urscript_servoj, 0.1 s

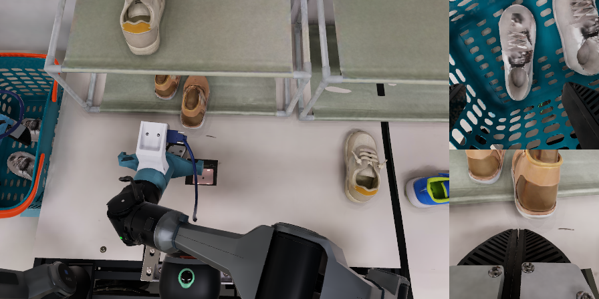R joints 72 128 -90 -56 63 108, 299 91 197, 74 -11 -66, -10 -99 5, 0. L joints 34 104 -58 3 44 -31, 258 483 139, 4 7 -100, 90 -43 0, 96. Camera 88 -18 846, 29 0 -96, 3 -100 0
servoj([1.2600, 2.2282, -1.5643, -0.9770, 1.1006, 1.8929]) # right
rq_move(255) # right
servoj([0.5923, 1.8212, -1.0050, 0.0462, 0.7600, -0.5325]) # left
rq_move(3) # left

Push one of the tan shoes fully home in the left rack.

servoj([1.2467, 2.1832, -1.5080, -0.9391, 1.0865, 1.9181]) # right
rq_move(0) # left
